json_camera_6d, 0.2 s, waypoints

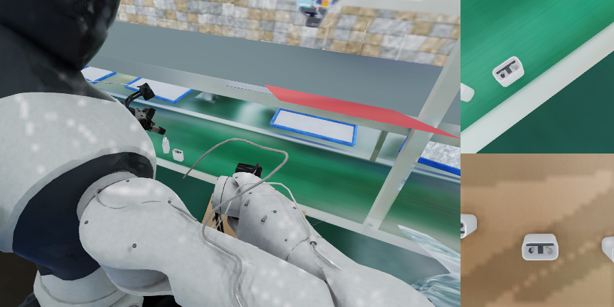R 53 178 772, 13 34 93, 97 15 -20, 110. L -271 -115 1045, 73 17 66, 49 55 -68, 120. Camera 821, 0 -77 -64
{"right": {"position": [0.053, 0.178, 0.772], "rotation": [0.211, -0.927, 0.310, 0.968, 0.154, -0.197], "gripper": 0.110}, "left": {"position": [-0.271, -0.115, 1.045], "rotation": [0.483, -0.817, -0.316, 0.489, 0.550, -0.677], "gripper": 0.120}}

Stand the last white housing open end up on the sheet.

{"done": true}
